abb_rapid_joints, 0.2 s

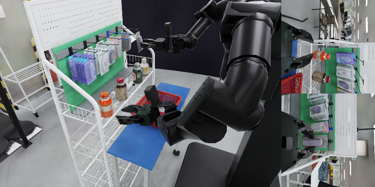R joints -60 -57 107 -113 -58 -29 -64, 548 -196 247, 100 3 -5, 3 -100 0, 37. L joints 1 72 -64 -111 50 -33 46, 415 314 87, 96 0 -30, 0 -100 0, 50. Camera 50 872 618, 36 -76 -54, -91 -42 0
T_ROB_R: MoveAbsJ [-60.2,-57.4,106.8,-112.7,-58.2,-28.9,-64.2], vmax, fine, tool0;
T_ROB_R: g_MoveTo 37.0;
T_ROB_L: MoveAbsJ [1.3,71.7,-64.1,-110.9,50.1,-33.0,46.0], vmax, fine, tool0;
T_ROB_L: g_MoveTo 50.4;

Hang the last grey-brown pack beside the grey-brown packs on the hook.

T_ROB_R: MoveAbsJ [-60.3,-57.3,106.6,-112.7,-58.2,-29.0,-64.1], vmax, fine, tool0;
T_ROB_R: g_MoveTo 22.6;
T_ROB_L: g_MoveTo 51.4;
